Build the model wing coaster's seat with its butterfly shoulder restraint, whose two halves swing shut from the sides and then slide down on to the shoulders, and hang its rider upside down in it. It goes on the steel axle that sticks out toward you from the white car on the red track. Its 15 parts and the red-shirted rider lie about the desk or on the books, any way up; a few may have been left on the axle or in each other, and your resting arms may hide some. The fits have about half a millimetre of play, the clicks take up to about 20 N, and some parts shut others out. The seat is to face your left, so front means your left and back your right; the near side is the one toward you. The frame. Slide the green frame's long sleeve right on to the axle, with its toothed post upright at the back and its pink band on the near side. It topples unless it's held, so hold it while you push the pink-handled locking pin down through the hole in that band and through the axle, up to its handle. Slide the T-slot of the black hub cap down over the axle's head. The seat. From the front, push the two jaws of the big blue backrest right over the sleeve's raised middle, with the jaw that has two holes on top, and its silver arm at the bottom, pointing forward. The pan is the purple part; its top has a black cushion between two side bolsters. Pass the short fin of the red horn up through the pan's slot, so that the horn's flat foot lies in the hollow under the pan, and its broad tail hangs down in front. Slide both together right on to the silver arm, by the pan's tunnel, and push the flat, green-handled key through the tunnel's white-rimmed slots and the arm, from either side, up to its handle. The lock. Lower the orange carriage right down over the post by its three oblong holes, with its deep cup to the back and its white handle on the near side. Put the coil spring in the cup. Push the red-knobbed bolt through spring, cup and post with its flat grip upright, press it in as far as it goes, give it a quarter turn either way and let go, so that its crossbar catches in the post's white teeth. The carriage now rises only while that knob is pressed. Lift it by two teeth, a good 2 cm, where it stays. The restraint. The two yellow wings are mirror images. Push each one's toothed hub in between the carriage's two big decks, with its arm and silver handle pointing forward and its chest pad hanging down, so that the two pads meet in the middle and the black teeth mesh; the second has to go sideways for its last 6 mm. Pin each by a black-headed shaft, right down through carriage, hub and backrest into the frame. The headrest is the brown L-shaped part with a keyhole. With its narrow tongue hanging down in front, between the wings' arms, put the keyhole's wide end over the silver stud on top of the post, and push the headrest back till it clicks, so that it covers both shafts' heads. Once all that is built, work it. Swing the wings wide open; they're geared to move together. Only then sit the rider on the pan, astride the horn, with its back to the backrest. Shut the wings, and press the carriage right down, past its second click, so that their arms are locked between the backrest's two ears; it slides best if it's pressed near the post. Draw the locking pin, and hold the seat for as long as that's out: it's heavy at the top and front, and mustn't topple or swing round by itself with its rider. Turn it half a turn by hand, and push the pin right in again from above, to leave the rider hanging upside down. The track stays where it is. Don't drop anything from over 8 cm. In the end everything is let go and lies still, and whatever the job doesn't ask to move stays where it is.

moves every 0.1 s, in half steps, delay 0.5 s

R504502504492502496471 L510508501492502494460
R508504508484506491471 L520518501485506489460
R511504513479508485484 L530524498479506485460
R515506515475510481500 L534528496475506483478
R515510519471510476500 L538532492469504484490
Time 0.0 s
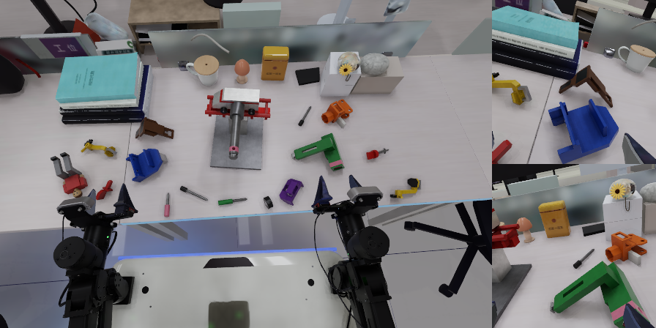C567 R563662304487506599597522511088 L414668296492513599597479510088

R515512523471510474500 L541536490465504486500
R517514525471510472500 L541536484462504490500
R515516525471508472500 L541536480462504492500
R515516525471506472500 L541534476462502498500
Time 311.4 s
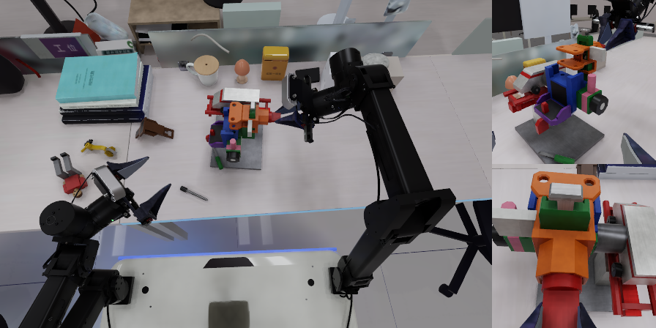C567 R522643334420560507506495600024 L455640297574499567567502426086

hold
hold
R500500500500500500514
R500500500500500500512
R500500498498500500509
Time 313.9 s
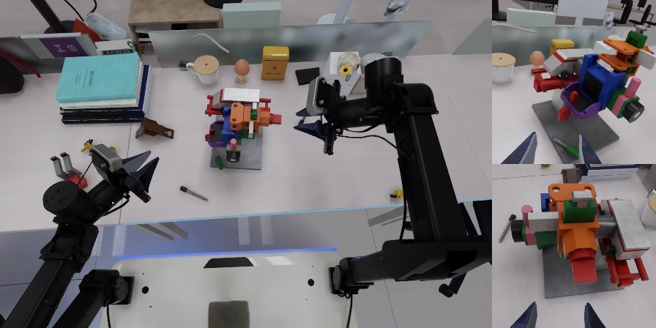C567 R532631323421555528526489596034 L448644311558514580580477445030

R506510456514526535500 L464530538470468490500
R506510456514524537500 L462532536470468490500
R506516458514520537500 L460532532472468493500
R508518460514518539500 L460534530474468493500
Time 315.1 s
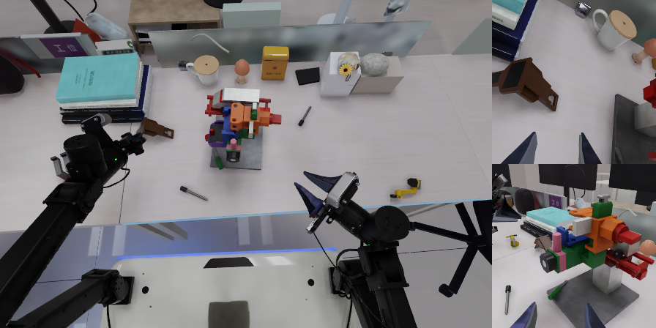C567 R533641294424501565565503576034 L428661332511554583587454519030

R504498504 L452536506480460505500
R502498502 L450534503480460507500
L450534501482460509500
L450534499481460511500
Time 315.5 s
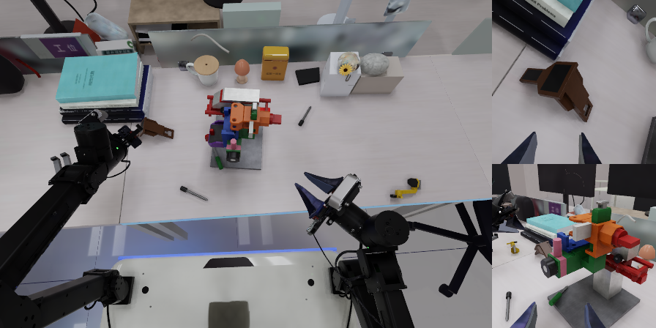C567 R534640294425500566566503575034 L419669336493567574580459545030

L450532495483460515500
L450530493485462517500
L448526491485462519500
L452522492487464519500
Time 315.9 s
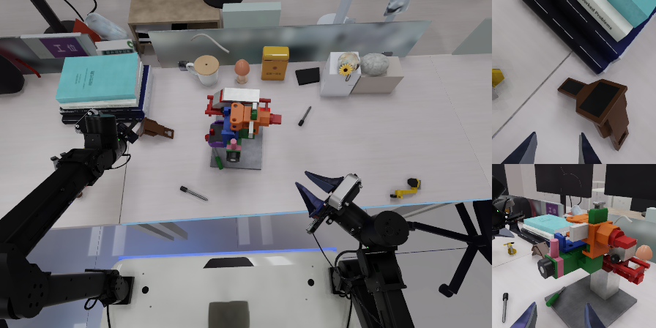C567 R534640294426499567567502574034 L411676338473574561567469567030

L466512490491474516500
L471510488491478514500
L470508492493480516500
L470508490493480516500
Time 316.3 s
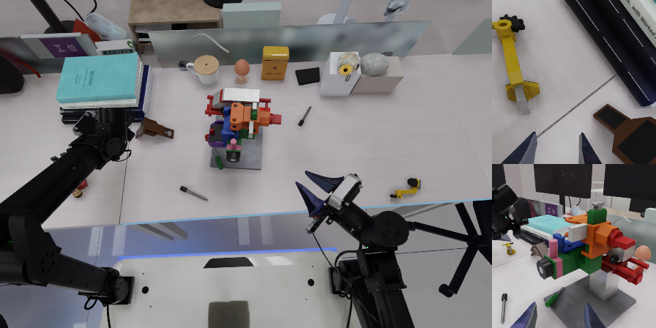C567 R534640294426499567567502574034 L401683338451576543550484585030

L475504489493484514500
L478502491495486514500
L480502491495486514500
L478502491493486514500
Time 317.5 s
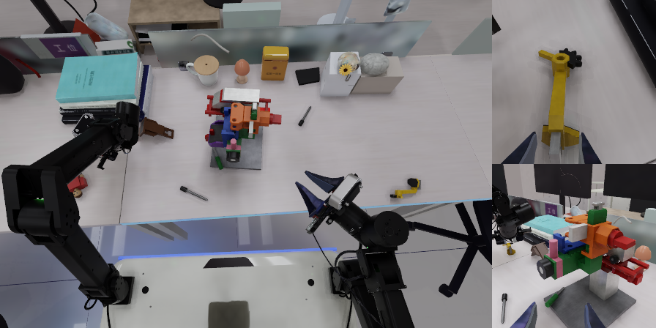C567 R534640294426499567567502574034 L392688337430568522529499596030

L498498496
hold
hold
hold
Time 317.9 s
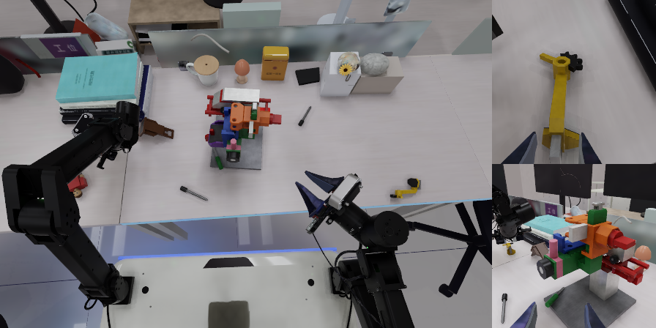C567 R534640294426499567567502574034 L391687337429567521528499596030

L484516505
L470530508
L475528511
L477524511
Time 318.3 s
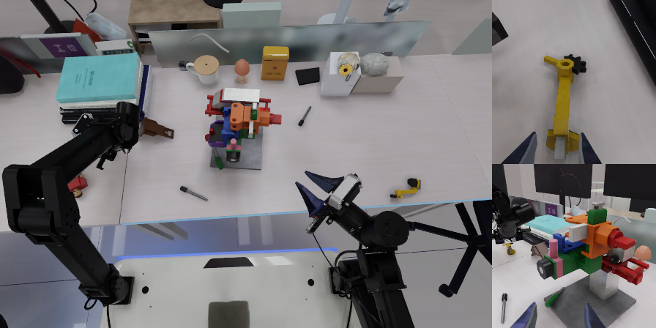C567 R534640294426499567567502574034 L391687336428566521528500596030

L481522511
L483524511
L486520509
L492514508
L494514508
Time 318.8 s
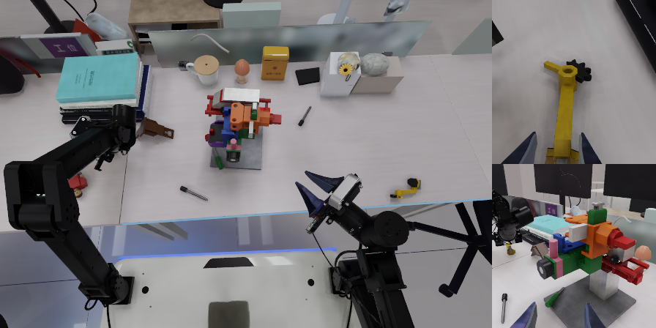C567 R534640294426499567567502574034 L386691337427565520526500596030

L494516508
L490516507
L490516507
L492514508
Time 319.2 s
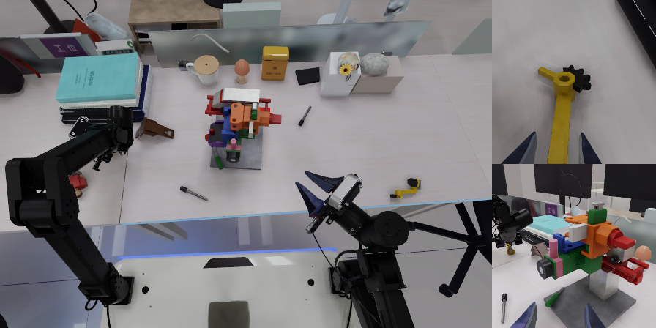C567 R534640294426499567567502574034 L383694338427565520527500596030

L498510506500502496471
L502506504500502496471
L502504504500502496486
L502504504500502496490
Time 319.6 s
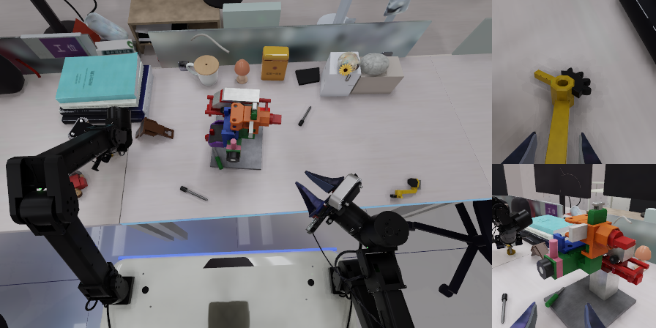C567 R534640294426499567567502574034 L381696339427565520527500596030

L502506504500502496490
L502504504500502496490
L502504504
L504504502
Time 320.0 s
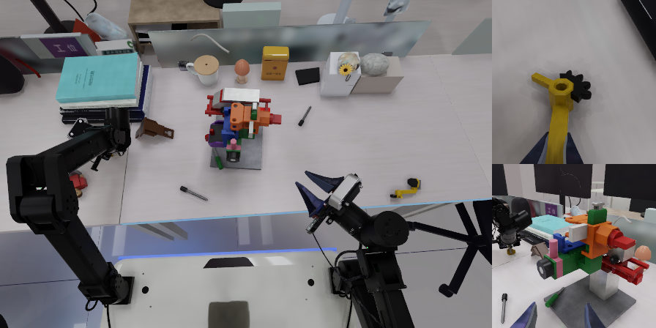C567 R534640294426499567567502574034 L381697339427565520527500596012

L504504502
L504504502
L504504502
L504504500
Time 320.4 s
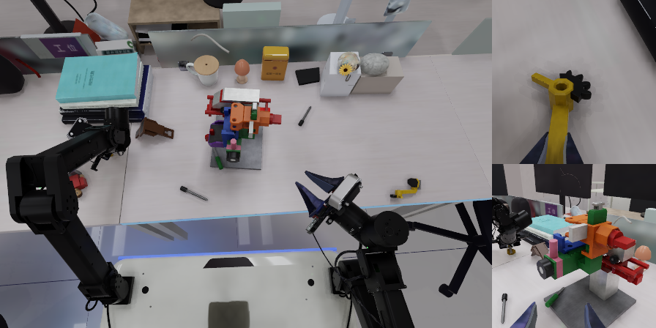C567 R534640294426499567567502574034 L380697339427566521527500596012

L504504500
L502504500
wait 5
L500470500
L500438502500500500490
L502420508494506500490
L497410514492510502490
L501434518486520497490
L505456520480526495490
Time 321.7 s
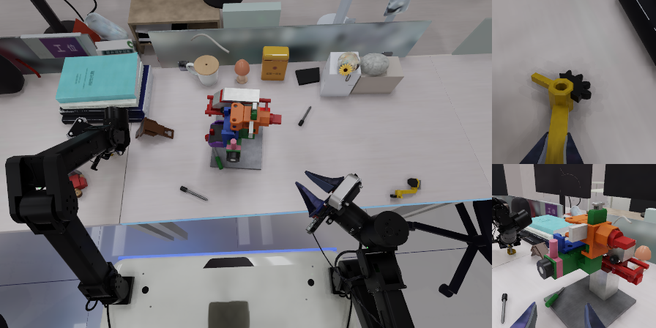C567 R534640294426499567567502574034 L381697340429567521528500596012

L505466522478528493490
L507470522480530493490
L509472518480532493490
L509468518482532493490
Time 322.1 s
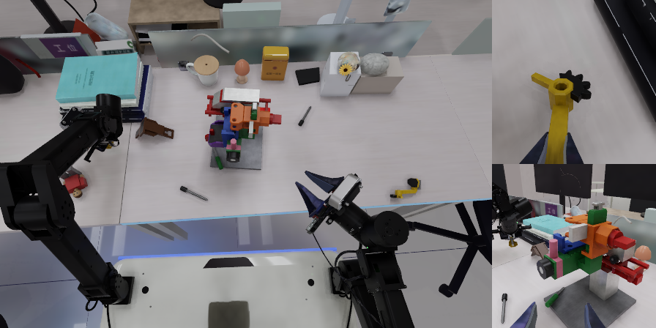C567 R534640294426499567567502574034 L384686344437574524537501593012

L509464516486532493490
L509464514486534493490
L511464513488534493490
L511464511488534493490
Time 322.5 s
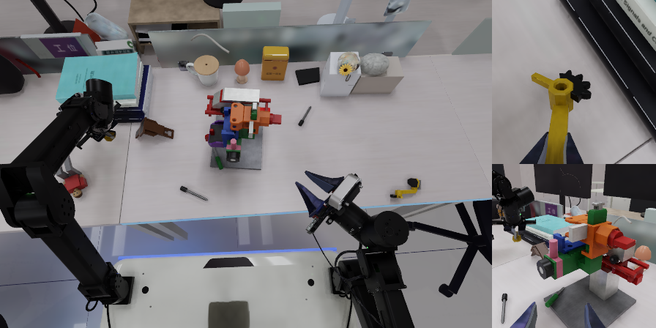C567 R534640294426499567567502574034 L389683349452584527557506582012

L512462509490536493490
L512462509492536494490
L514460505496536494490
L516458503496536494490
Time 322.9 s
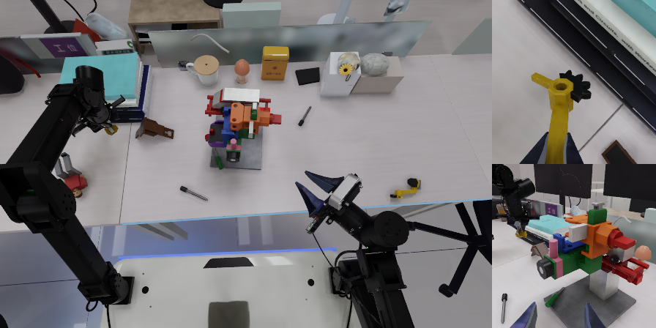C567 R534640294426499567567502574034 L394678353470591529575504566012

L516456503498538494490
L516458499500538494490
L516456495502538494490
L518454497504538492490
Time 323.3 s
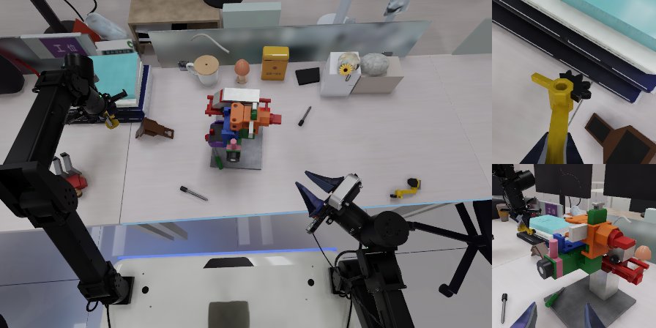C567 R534640294426499567567502574034 L399673355488594531589496546012

L520454495506536492490
L520456491506536492490
L523458489508536492490
L525460489510538493490
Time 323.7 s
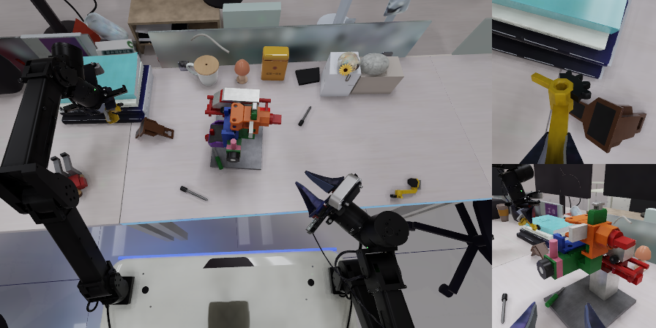C567 R534640294426499567567502574034 L405665356506594533597486522012

L529464489510538495490
L533468490512538495490
L535474490512536493490
L536474492514536493490
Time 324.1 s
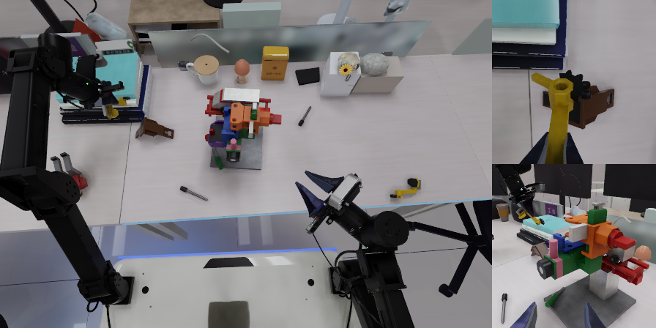C567 R534640294426499567567502574034 L411657356524591534597475497012

L540478492516538493490
L543480490516538493490
L549484490516538493490
L549488490516536493490
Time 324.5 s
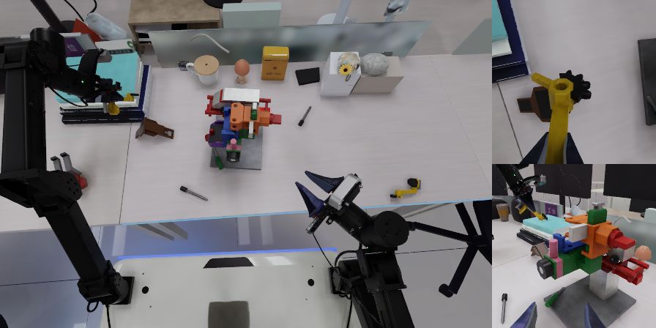C567 R534640294426499567567502574034 L418652355541585533590467472012

L550492493518536491490
L550496493518536491490
L552496493520536491490
L553496491523536489490
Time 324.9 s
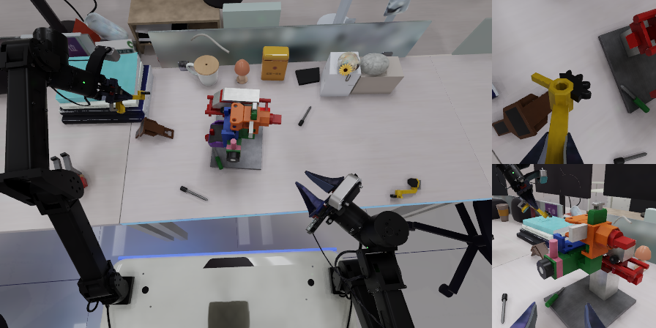C567 R534640294426499567567502574034 L427649354556578529578463449012

L553496489523536489490
L551492489525534487490
L551490487525532485490
L551490487527532485490
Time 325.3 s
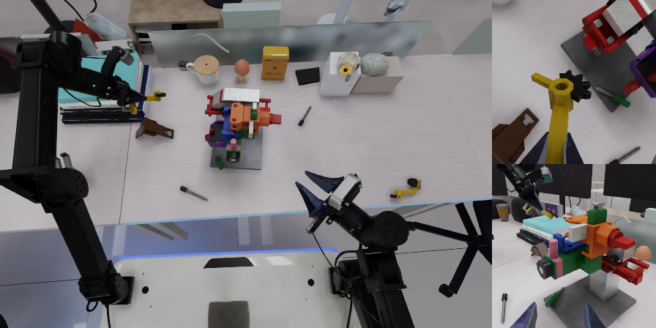C567 R534640294426499567567502574034 L438648352569569522560463429012

L551486485529530485490
L551484483529530483490
L549482480529528483490
L547480480529528481490
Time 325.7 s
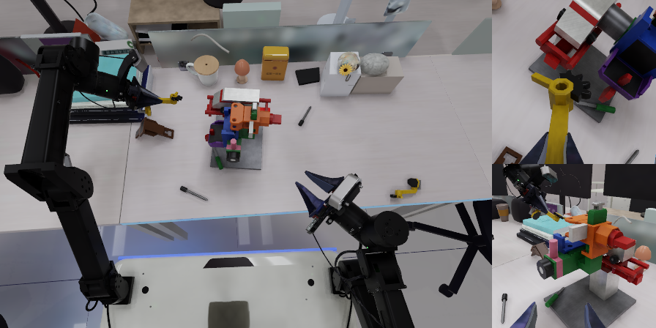C567 R534640294426499567567502574034 L450649350582556513536468412012

L547482478529526479490
L547482476529526477490
L545486480527520481490
L541484484525516483490
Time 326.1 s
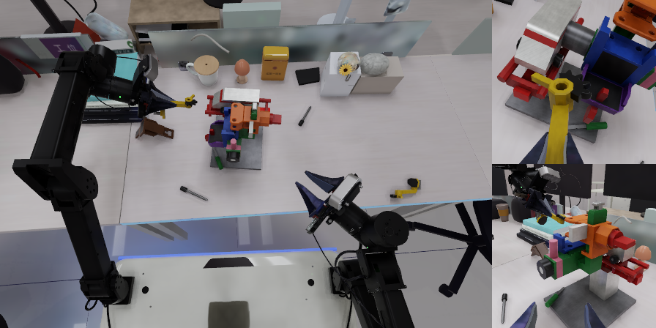C567 R534640294426499567567502574034 L459648348589545506517477404012

L533486488521512489490
L524480491514506495490
L520484493508502498490
L518486497
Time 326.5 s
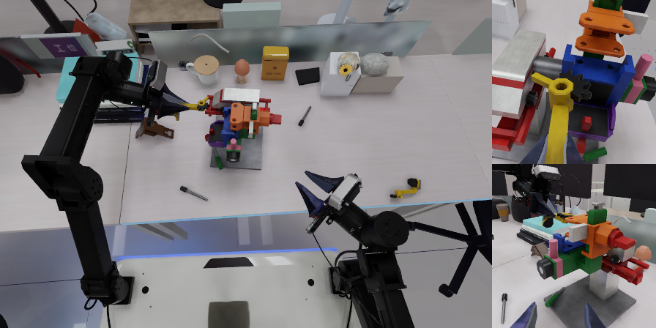C567 R534640294426499567567502574034 L468646344595530497500491400012

L516488497
L514488497
L514488497
L514488499
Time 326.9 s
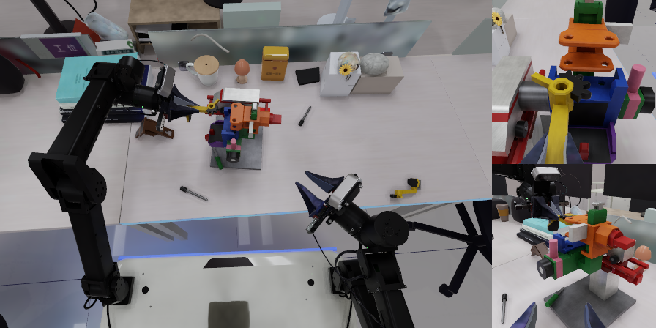C567 R534640294426499567567502574034 L474646343597525494494500400012

L508490498
L502490498
L498492500
L498492500504498504490
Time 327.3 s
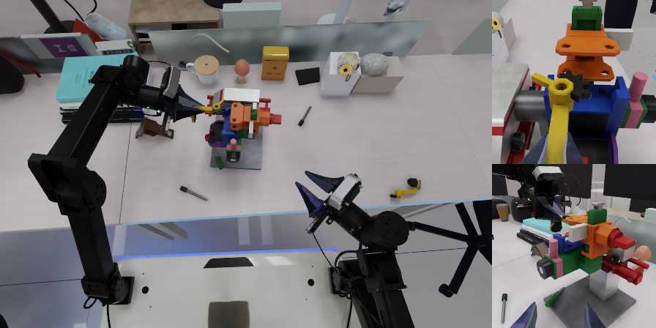C567 R534640294426499567567502574034 L477646342597524494494500400012

L498490500504498504490
L498492500
L498494500
hold
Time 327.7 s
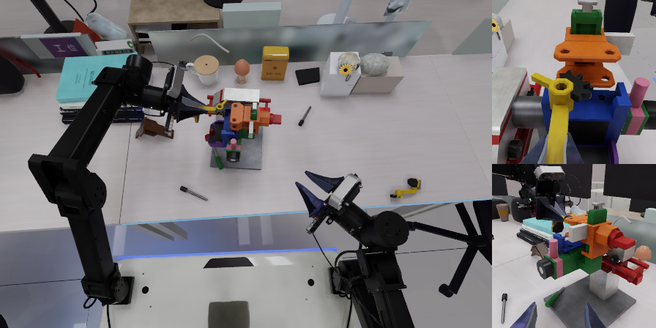C567 R534640294426499567567502574034 L479646342597524494493500400012

hold
hold
hold
hold
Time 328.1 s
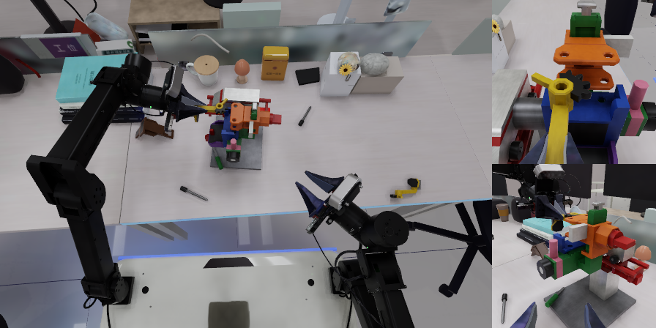C567 R534640294426499567567502574034 L479645342597524494494501400012

hold
hold
L500502498
L500504498
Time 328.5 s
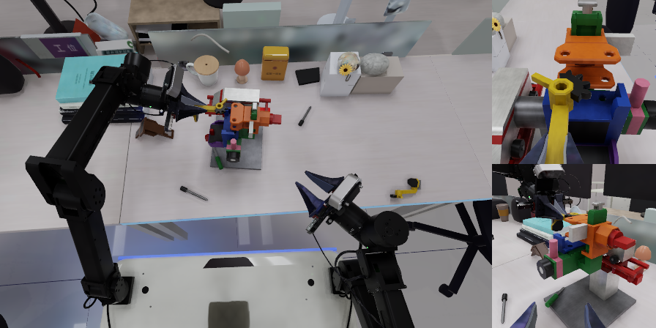C567 R534640294426499567567502574034 L479644342597526495494501400012

L504504498
L508504498
L512502499
L512502501
L512502501
L510502501
L510502501
L510502499
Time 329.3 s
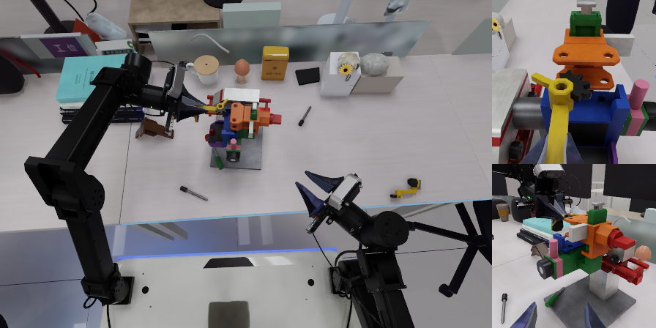C567 R534640294426499567567502574034 L480645342597526495494501400012

L512502499
L512502501
L512500501
L510500501
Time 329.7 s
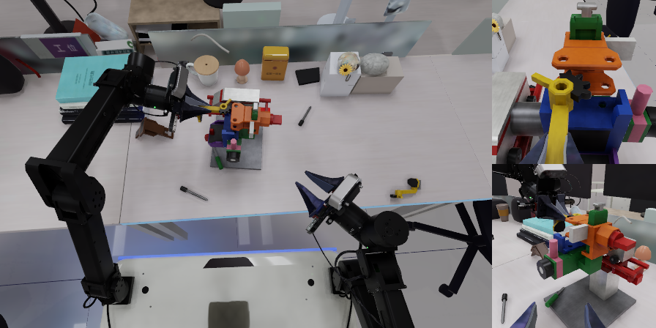C567 R534640294426499567567502574034 L482645342596526495494501400012

L512500499
L514502499
L518500499
L514500499
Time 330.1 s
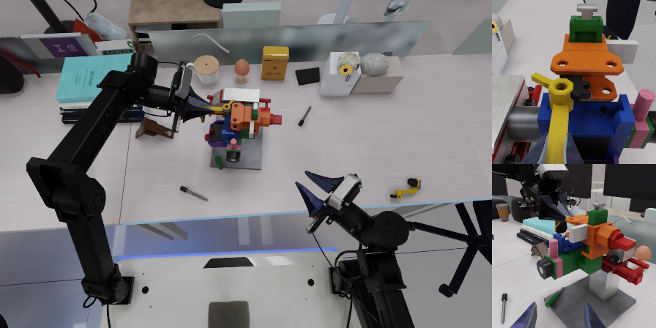C567 R534640294426499567567502574034 L484645342596526495494501400012

L512500501
L514500501
L516498499
L512500499
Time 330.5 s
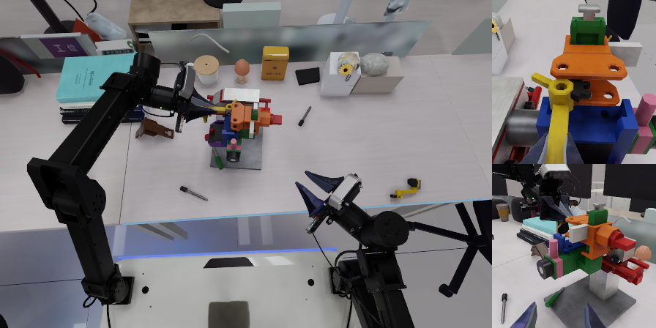C567 R534640294426499567567502574034 L486645341596526495494501400012

L506500500
hold
hold
hold
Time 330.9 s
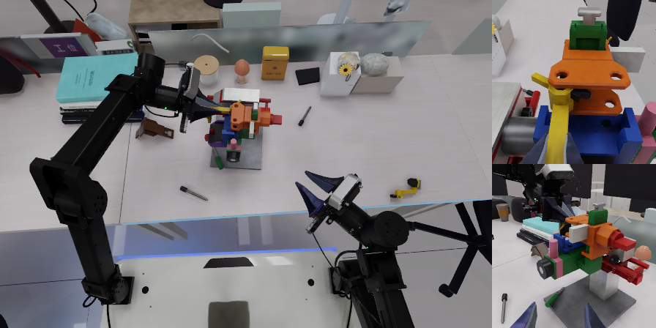C567 R534640294426499567567502574034 L489645341596526495494501400012

L500498500502500498514
L500500500502500498512
L500500500502500500508
hold
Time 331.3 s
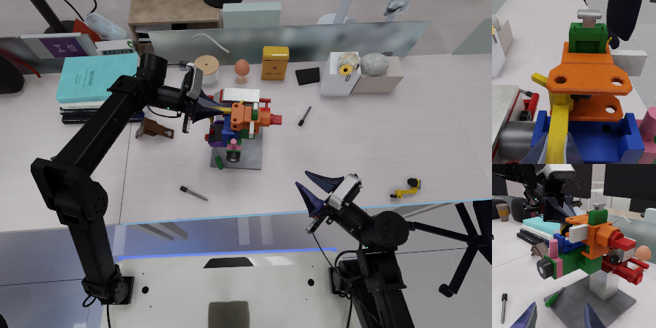C567 R534640294426499567567502574034 L489645341596526495494500400012

hold
hold
hold
hold
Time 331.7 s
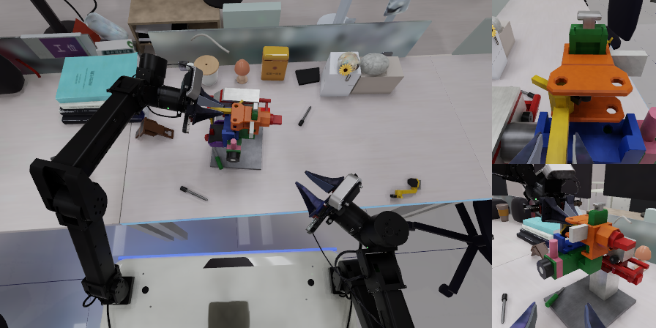C567 R534640294426499567567502574034 L489645342596526495495502400022

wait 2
L476494501
L452486502
L435484487504500504500
L429490472503500510500
L457494474503502510500
L474504459509504516508
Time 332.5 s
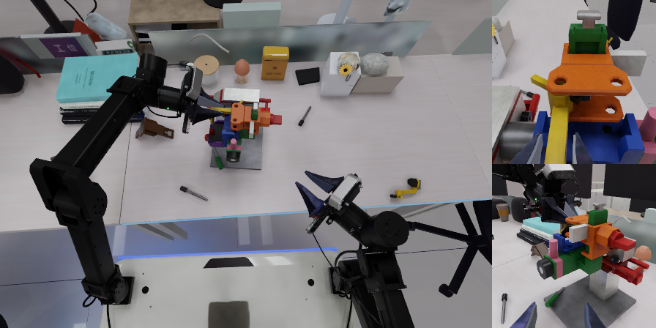C567 R534640294426499567567502574034 L488643341596526495494502400022

L481522439511504527508
L483522449509502524505
L480538465509504524500
L473564473509504528500
